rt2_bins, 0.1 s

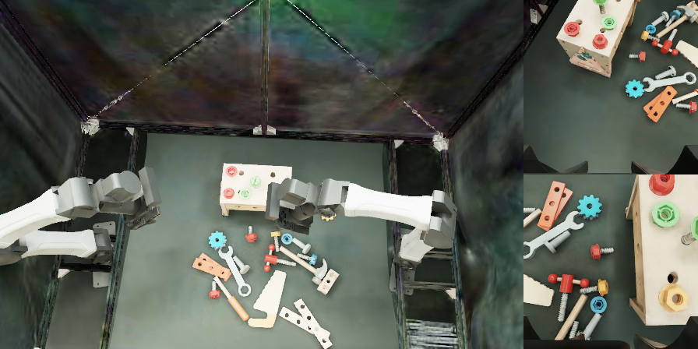R 78 -119 145, 4 45 -89, 100 -7 1, 55. L 65 274 224, 19 -55 -81, -94 -34 0, 48. Camera -274 -38 1347, 38 1 -93, 2 -100 0

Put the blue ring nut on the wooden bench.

0 125 126 123 127 128 129 66 128 128 128 128 128 128 87
